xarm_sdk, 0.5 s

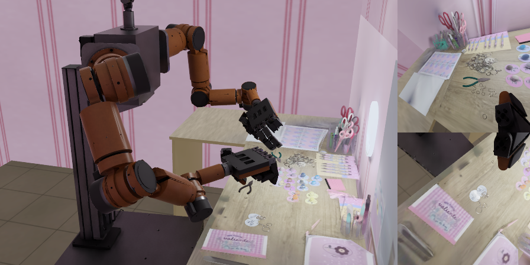R 564 -247 165, 8 33 -94, -100 4 -7, 75, tips -96 -67 154, -120 -145 154, -96 -165 153, -37 -90 44, -19 -109 35. L 615 248 135, 40 34 -85, 72 -69 6, 75, tips -95 68 154, -120 145 154, -95 165 153, -37 91 43, -18 109 35. Base. Camera 585 -1640 856, -15 93 -34, 99 16 0
right.set_servo_cartesian([564.2, -246.9, 165.3, -175.9, 19.3, -90.7])
right.set_gripper_position(425)
right.move_thumb(-95.6, -67.3, 154.5)
right.move_index(-119.9, -145.1, 154.5)
right.move_middle(-96.0, -164.9, 152.6)
right.move_ring(-36.8, -90.2, 43.7)
right.move_little(-19.0, -109.0, 34.7)
left.set_servo_cartesian([615.4, 247.8, 135.1, 175.9, -31.4, 48.4])
left.set_gripper_position(420)
left.move_thumb(-95.4, 68.4, 153.8)
left.move_index(-119.5, 145.4, 153.7)
left.move_middle(-95.4, 165.2, 152.5)
left.move_ring(-37.0, 90.6, 42.6)
left.move_little(-18.2, 109.0, 35.0)
base.move(0.0, 0.0, 0.0)

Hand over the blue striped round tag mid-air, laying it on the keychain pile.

right.set_servo_cartesian([551.1, -234.2, 154.0, -178.0, 17.2, -84.9])
right.set_gripper_position(386)
right.move_thumb(-95.7, -68.4, 153.7)
right.move_index(-114.8, -139.1, 154.7)
right.move_middle(-91.0, -158.6, 152.9)
right.move_ring(-37.0, -90.3, 43.2)
right.move_little(-19.3, -109.2, 34.2)
left.set_servo_cartesian([604.8, 224.1, 120.3, 178.7, -29.0, 49.3])
left.set_gripper_position(375)
left.move_thumb(-95.5, 69.5, 153.0)
left.move_index(-113.7, 138.5, 154.0)
left.move_middle(-90.2, 158.6, 152.8)
left.move_ring(-37.2, 90.7, 42.4)
left.move_little(-18.4, 109.2, 34.7)
base.move(0.0, 0.1, 0.0)
